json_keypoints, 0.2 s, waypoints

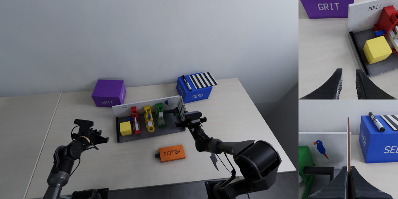R 372 -192 151, 94 12 -31, 12 -99 0, 4. L 265 273 202, 69 -14 -71, -20 -98 0, 19. Camera -77 17 874, 62 -1 -79, -6 -100 -3
{"right": {"points": [259.0, -206.2, 188.3, 370.8, -180.5, 151.3, 373.8, -204.0, 151.4]}, "left": {"points": [182.2, 290.2, 286.8, 261.5, 254.0, 202.0, 269.4, 292.5, 202.1]}}

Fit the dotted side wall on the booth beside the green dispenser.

{"right": {"points": [260.9, -205.2, 182.8, 374.0, -182.4, 148.2, 376.3, -202.2, 148.5]}, "left": {"points": [182.7, 290.2, 290.1, 261.2, 252.5, 205.1, 269.8, 291.8, 205.1]}}
